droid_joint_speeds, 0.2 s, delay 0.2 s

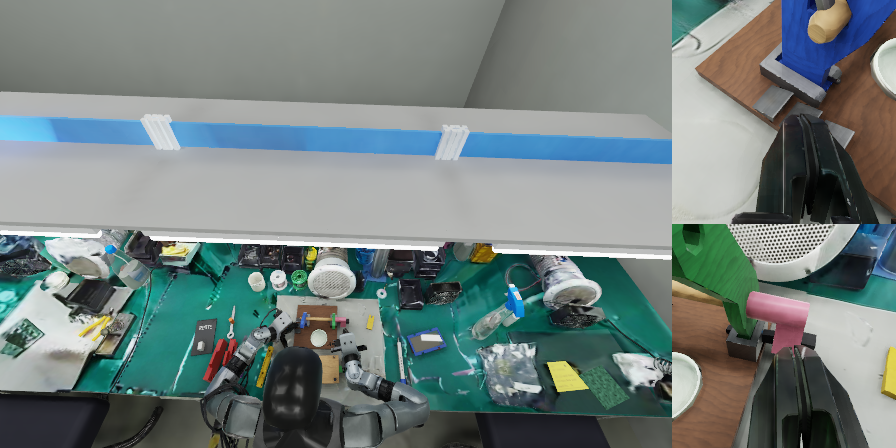R joints -36 -58 66 -28 53 -4 -50, 293 -99 78, 92 21 -34, 25 -97 8, 0. L joints -29 47 -24 -2 -31 27 -30, 318 94 25, 51 -65 -56, -79 -62 0, 0. Camera -48 -66 1090, 64 3 -76, 7 -100 2

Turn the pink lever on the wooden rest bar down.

[-0.63, -0.41, -0.01, 0.31, 0.41, 0.69, 1.39, 1.00, 0.00, -0.01, 0.00, -0.01, 0.00, 0.01, 0.01, 1.00]
